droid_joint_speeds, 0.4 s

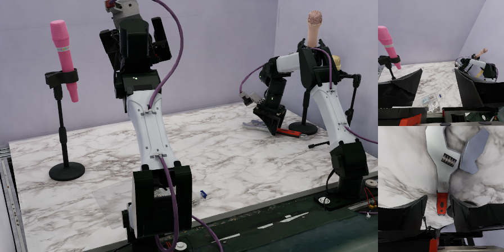R joints -9 137 115 -63 -9 -46, 455 -379 16, 13 13 -98, 60 -80 -3, 58. L joints -11 34 59 -11 11 -17, 221 218 438, 90 -36 25, -42 -88 23, 87. Camera -772 567 671, 83 -40 -39, -43 -90 0

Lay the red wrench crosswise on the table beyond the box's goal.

[-0.01, 0.00, 0.08, -0.10, -0.01, -0.01, 0.99, 0.00, 0.00, 0.00, 0.00, 0.00, 0.00, 0.00]
